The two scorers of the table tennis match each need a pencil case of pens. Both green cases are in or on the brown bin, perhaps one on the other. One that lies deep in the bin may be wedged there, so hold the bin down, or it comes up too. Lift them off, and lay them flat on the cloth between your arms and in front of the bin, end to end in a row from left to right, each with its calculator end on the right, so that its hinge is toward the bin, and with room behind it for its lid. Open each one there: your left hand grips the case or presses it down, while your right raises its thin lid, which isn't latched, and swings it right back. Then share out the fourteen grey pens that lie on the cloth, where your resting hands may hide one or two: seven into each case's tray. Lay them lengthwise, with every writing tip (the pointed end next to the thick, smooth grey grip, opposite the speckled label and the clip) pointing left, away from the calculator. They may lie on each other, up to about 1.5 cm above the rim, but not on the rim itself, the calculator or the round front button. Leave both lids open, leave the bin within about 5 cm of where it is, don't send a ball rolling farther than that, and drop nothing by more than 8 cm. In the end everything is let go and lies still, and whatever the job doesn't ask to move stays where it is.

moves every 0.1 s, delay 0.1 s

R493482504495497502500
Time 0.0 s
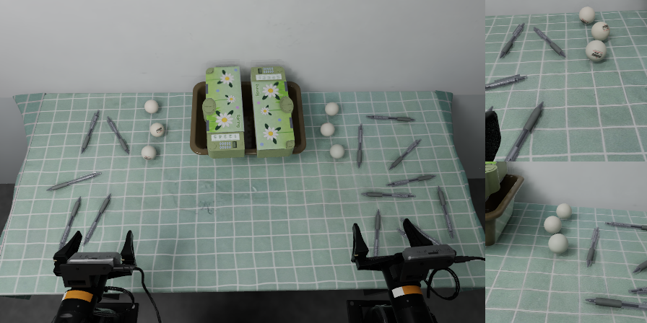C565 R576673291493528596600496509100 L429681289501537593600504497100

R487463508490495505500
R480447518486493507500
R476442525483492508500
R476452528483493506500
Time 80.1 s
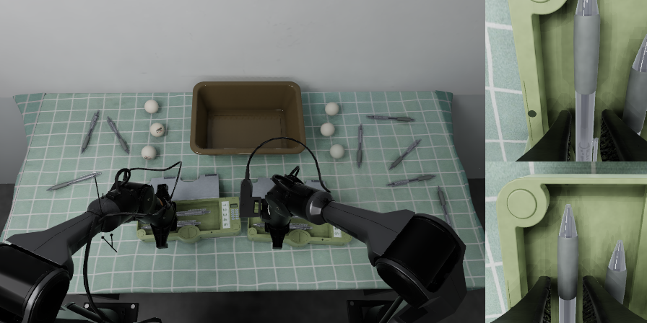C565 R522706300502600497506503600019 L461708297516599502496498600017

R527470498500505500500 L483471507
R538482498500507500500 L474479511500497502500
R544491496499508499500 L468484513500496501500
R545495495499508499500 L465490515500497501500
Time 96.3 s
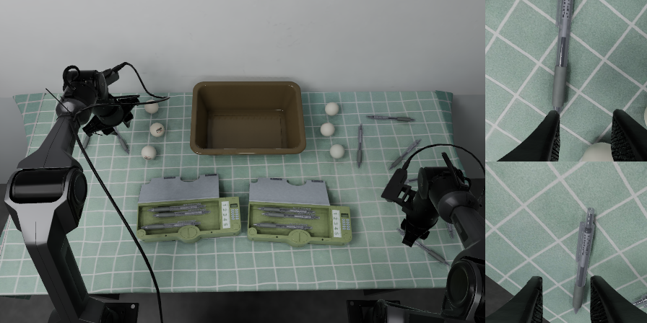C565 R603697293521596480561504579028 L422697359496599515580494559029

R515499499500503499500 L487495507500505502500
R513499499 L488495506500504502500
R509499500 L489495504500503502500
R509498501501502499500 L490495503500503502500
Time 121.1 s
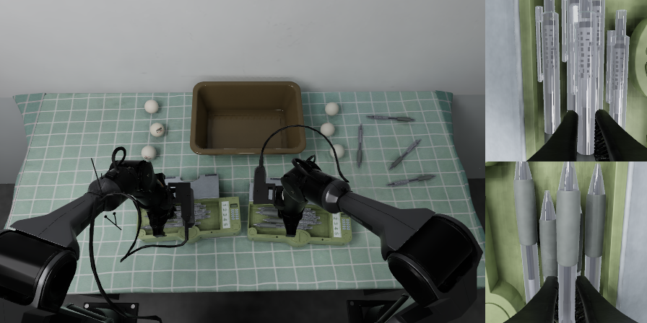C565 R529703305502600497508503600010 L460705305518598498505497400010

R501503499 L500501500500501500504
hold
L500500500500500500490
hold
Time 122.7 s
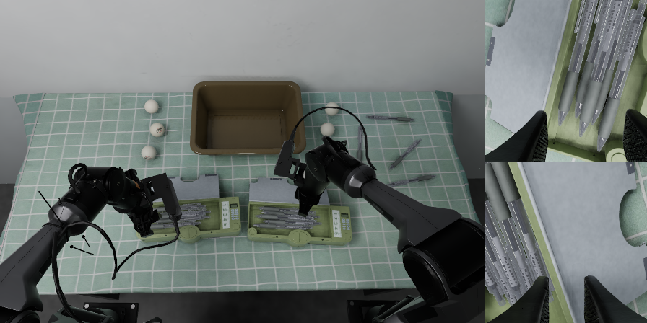C565 R541696316501600500538499593022 L451690305518597516533510406045

R528495528501526503500 L473484500512477498509
R527496528501526503500 L474484499512477497513
R527496527501527503500 L474485498512477497510
R527495527501527503505 L474485497512477496514
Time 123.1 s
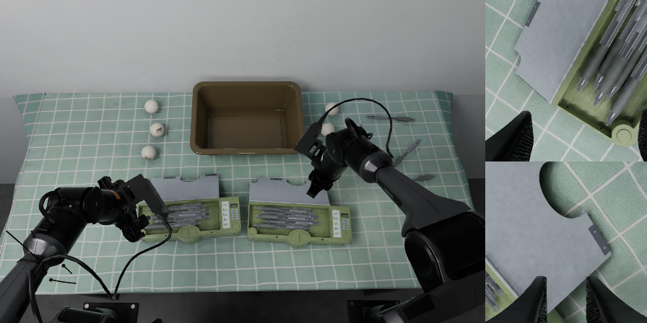C565 R552695325500600502562499579023 L443685304515594532555519419063

R528495527501527503505 L475486497512477496510
R528495527502527503500 L475487496513478495514
R528496526501527503500 L476487496513478495510
R528496526501527503500 L476488495513478495513
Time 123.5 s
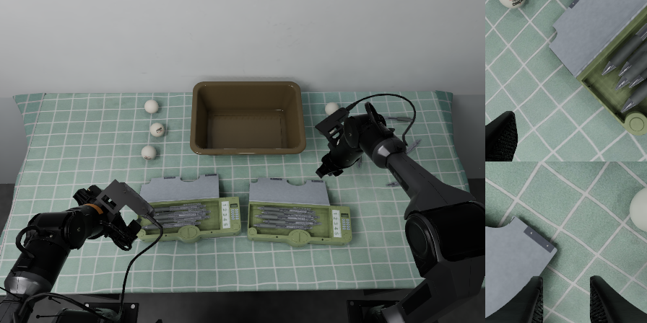C565 R562695334499600505582498558027 L436681301509588546574525438081

R528495527501526503500 L477488495513478495510
R528495527501526503500 L477489494514478494512
R528495526501527503500 L477489493514479494508
R527495524501526503500 L478489493515479494500
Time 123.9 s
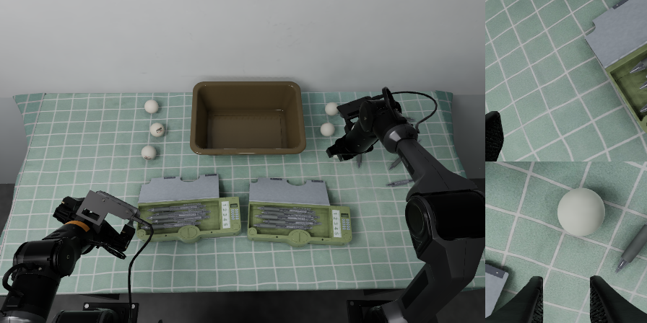C565 R572695343499600507594499533027 L429678298502581559588527461098

R526495523501525503500 L479490493515479494500
R523495520501522502500 L479490493516479493500
R520495518501519502500 L479490493516480493500
R517495514501516502500 L481491493515482493500
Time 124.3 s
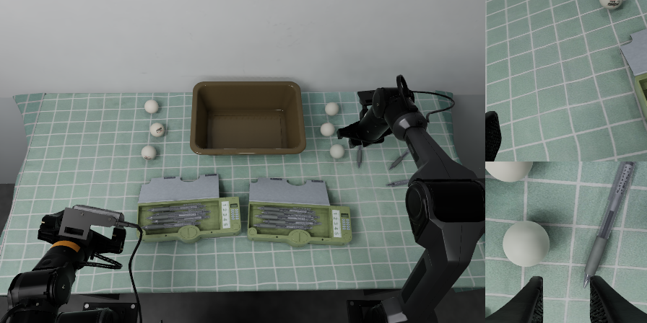C565 R580695351499600509600500508027 L423676295493570571596524486099

R515496512501514502500 L483492493515483494500
R512496510500512502500 L486492495514485494500
R511496509500510501500 L487493495513486495500
R509495508500509501500 L488493496512488496500
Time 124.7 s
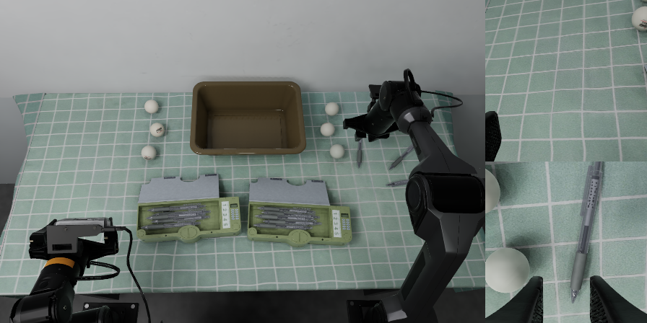C565 R584695355500599510600501495027 L418675292485560578598518506099

R508495507501508501500 L489493496511490497500
R509495506501508501500 L490494497510490497500
R509495506500507501500 L490494497510491497500
R509495506500507501500 L490494497510491497500
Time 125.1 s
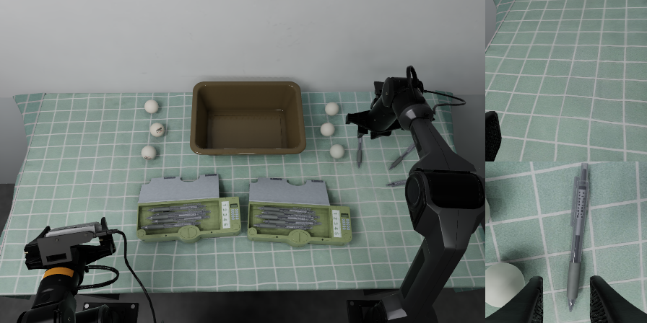C565 R586695357500599511599502488027 L416674291479553582598512517099

R509495505500507501500 L490494497511491497500
R507495503500506501500 L493494498508493498500
R505495502500504501500 L495494500506496499500
R503495501 L497494501504497499500
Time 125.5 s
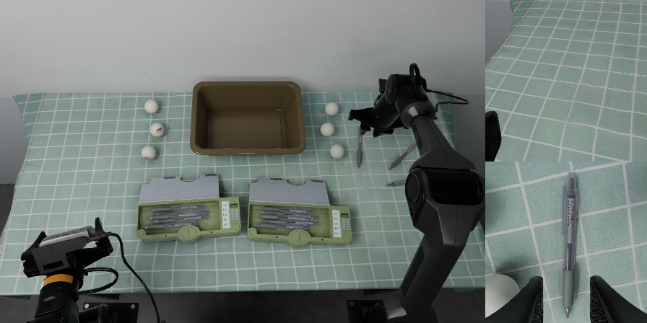C565 R588695358500599511598502483027 L413674289474547584596508525099

R502495501 L498495501503498500500
R502495501 L498495501503498500500
R502496500 L498495501
R501496500 L498496500
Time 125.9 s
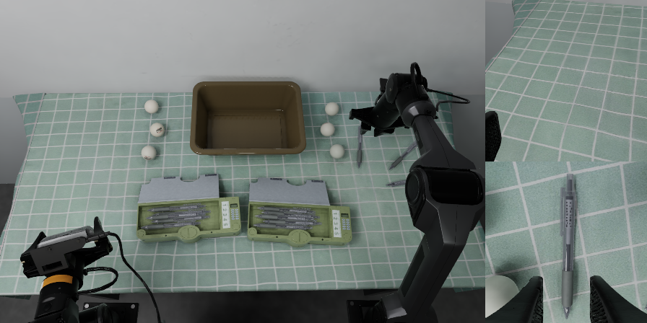C565 R589694358500599510598502482027 L413674289473546585596507527099

R501498500 L499498500
R500498500
hold
hold
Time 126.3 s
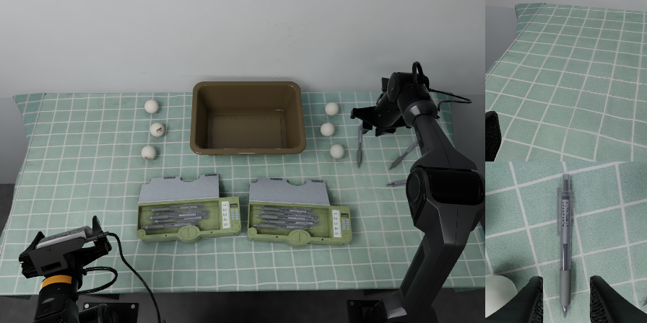C565 R589694358500599510598502481027 L413673289472545585596507527099

hold
R499514499497500500500
R499529498493500500500
R499540498490499501500
R499544498489499501500
